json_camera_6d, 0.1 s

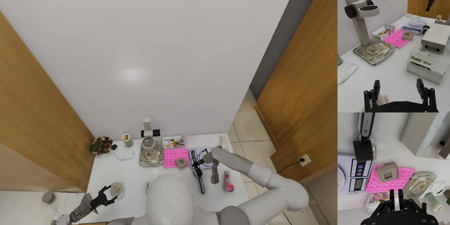R 176 348 1111, -39 49 78, -84 17 -52, 7. L -340 479 1000, 73 -32 61, 65 60 -46, 70. Camera 1271, -3 -62 -78
{"right": {"position": [0.176, 0.348, 1.111], "rotation": [0.389, 0.854, -0.347, -0.836, 0.169, -0.521], "gripper": 0.007}, "left": {"position": [-0.340, 0.479, 1.000], "rotation": [0.219, -0.736, -0.641, 0.652, 0.599, -0.465], "gripper": 0.070}}

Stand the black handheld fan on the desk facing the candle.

{"right": {"position": [0.177, 0.352, 1.111], "rotation": [0.386, 0.845, -0.371, -0.846, 0.164, -0.507], "gripper": 0.013}, "left": {"position": [-0.339, 0.478, 1.000], "rotation": [0.216, -0.734, -0.643, 0.652, 0.599, -0.465], "gripper": 0.071}}
